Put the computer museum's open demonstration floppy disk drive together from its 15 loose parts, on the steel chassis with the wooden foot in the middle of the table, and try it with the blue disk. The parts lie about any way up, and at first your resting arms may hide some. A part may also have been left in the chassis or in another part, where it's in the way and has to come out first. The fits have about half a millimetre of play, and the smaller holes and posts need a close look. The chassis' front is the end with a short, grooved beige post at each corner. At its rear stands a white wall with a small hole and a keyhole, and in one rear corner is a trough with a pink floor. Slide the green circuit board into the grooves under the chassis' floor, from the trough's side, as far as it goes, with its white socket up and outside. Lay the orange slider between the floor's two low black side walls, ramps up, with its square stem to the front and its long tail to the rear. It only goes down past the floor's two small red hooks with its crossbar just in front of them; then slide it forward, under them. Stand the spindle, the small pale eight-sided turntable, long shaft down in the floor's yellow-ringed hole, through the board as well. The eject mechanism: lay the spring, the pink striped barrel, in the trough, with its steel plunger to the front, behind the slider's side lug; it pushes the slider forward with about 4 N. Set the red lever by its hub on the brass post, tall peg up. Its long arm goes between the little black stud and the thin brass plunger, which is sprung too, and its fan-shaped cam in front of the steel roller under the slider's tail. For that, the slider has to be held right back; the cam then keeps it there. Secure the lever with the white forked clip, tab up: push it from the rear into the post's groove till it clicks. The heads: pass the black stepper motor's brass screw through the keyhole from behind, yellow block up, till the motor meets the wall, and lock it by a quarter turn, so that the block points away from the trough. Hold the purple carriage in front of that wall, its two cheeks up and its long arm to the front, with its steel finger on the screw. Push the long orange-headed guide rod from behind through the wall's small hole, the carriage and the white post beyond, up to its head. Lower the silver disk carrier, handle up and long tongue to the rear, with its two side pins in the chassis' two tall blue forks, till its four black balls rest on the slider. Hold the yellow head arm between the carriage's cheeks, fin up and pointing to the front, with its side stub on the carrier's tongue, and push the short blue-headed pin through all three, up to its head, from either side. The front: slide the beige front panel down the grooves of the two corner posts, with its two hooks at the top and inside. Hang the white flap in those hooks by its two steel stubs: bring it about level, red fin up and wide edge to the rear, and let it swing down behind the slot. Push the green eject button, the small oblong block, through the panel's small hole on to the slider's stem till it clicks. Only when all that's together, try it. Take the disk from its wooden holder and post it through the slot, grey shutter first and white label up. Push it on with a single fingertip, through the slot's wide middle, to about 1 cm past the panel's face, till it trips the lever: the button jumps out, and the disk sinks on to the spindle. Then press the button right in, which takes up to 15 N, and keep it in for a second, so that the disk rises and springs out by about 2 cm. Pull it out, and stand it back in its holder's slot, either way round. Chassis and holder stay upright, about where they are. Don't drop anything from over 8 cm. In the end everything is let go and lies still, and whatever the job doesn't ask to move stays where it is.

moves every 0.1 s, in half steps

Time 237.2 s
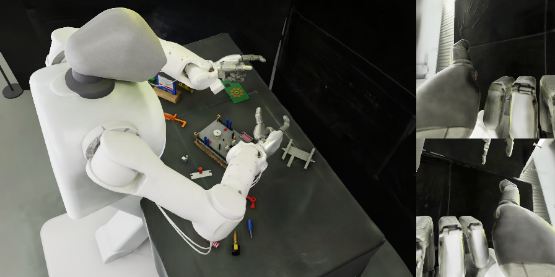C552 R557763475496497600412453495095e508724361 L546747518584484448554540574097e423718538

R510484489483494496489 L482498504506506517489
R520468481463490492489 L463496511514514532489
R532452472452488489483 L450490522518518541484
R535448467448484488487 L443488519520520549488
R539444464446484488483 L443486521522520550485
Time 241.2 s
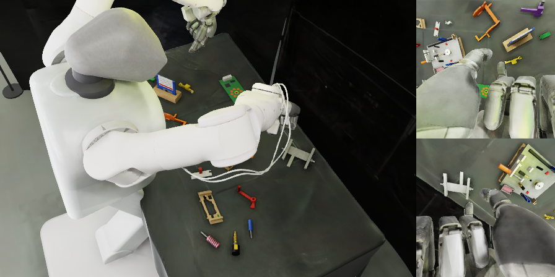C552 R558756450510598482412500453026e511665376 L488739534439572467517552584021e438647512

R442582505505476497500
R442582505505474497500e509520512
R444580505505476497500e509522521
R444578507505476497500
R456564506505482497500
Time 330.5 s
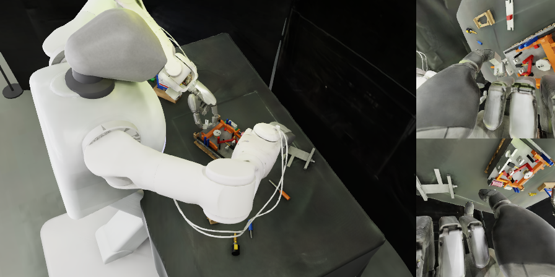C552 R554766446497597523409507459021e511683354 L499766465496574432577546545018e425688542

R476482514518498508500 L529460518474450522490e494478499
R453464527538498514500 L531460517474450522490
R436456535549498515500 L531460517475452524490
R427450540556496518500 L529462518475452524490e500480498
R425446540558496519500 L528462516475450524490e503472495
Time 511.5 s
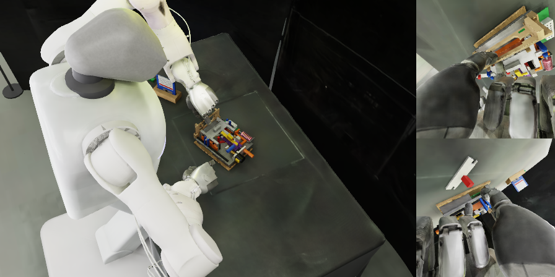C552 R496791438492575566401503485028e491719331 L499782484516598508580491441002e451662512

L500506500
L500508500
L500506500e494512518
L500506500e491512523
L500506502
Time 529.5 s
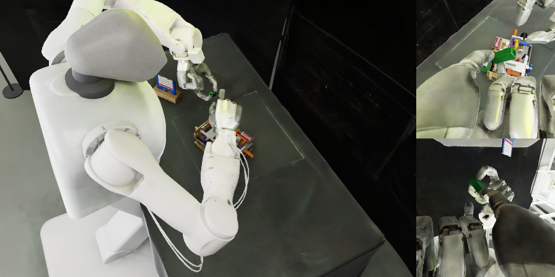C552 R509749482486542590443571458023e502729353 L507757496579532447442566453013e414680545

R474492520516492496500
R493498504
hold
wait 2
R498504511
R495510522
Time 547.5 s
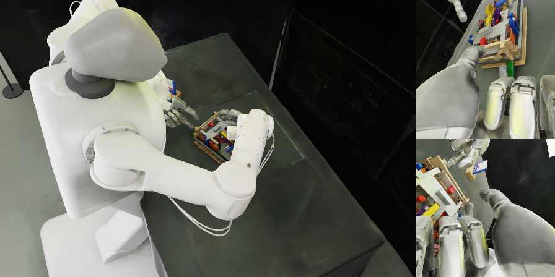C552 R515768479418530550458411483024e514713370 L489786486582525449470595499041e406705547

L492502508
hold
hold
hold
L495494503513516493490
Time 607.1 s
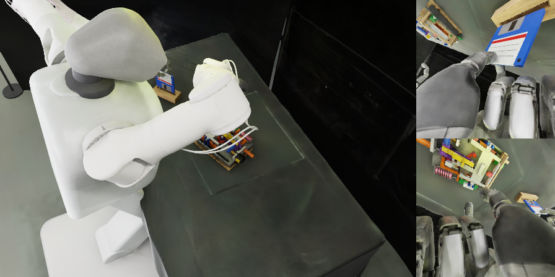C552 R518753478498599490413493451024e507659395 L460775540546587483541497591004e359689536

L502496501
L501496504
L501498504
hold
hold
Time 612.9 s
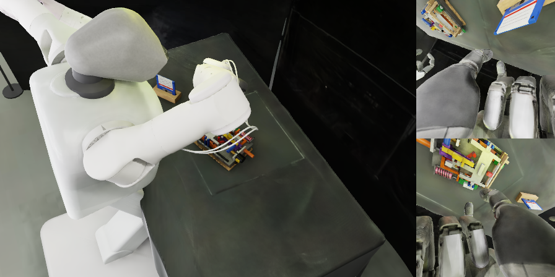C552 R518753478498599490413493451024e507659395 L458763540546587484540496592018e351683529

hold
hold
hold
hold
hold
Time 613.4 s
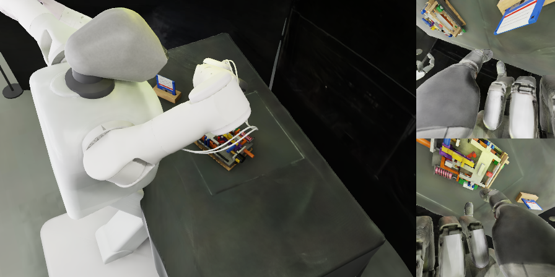C552 R518753478498599490413493451024e507659395 L458763540546587484540496592018e351683529

hold
hold
hold
hold
hold
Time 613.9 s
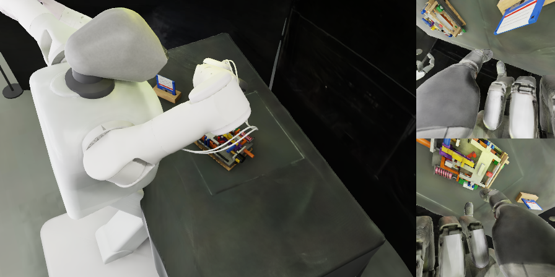C552 R518753478498599490413493451024e507659395 L458763540546587484540496592018e351683529

done
